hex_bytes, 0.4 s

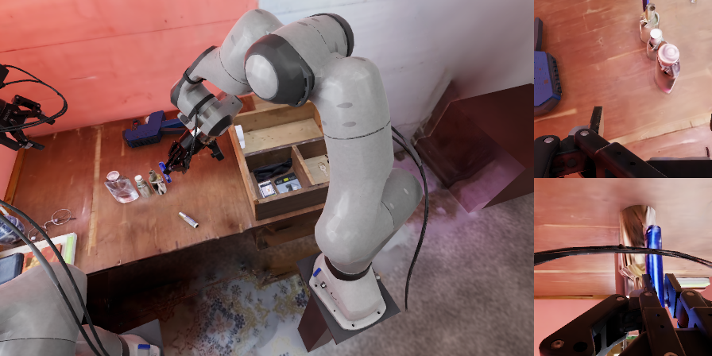R -342 754 622, -71 62 -33, 39 -4 -92, 14. L -624 575 601, 57 81 14, 5 14 -99, 88. Camera 857, 0 79 61, 100 0 0

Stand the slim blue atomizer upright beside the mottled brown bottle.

8D27FA8878057ED797FFF7FC80480180080080000F
